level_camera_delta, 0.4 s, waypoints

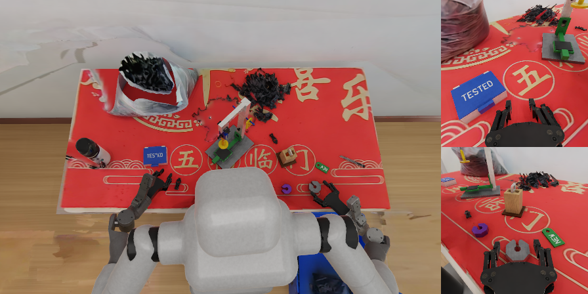R 407 1157 204, -61 21 76, 78 -1 63, 65. L -233 1157 268, 45 41 79, 88 -3 -48, 34. Camera 1200, 0 95 32, 100 0 0

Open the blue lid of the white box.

R500500500500500500501 L456509501497494504501
